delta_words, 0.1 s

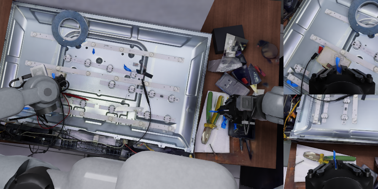R 265 1243 156, -35 93 5, 5 -3 100, 7. L -302 1242 266, -12 93 35, 95 1 31, 13. Camera 1361, 0 99 17, 100 0 0

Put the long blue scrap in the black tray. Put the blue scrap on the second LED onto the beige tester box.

R right 27 down 9 near 12 cw 1 tipright 1 close 7 L right 1 up 1 away 2 tipaway 0 close 5
